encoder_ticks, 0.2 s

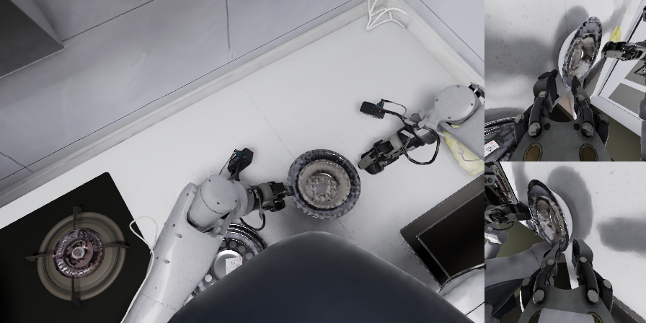R joints -87 -7 73 -75 41 -19 75, 309 -434 68, 11 71 -69, -12 -68 -72, 21. L joints 39 -96 -31 -67 1 30 -54, 349 -228 68, -12 -74 -66, -11 -65 75, 24. Camera 172 3 938, 32 -20 -93, -52 -85 0
1054,1972,2876,1194,2511,1829,2902,21,2497,961,1693,1287,2055,2387,1429,24

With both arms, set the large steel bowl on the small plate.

1065,1953,2873,1192,2495,1836,2897,22,2501,950,1697,1308,2056,2377,1435,24
